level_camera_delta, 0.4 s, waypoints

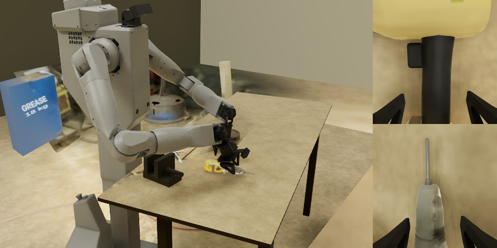R 226 829 1671, 42 89 17, -42 36 -84, 56. L 180 823 1809, -12 97 -23, -90 -1 44, 67. Camera 873, 0 34 94, 100 0 0

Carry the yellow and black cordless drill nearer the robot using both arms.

R505511512501498500501 L497517496500500500501
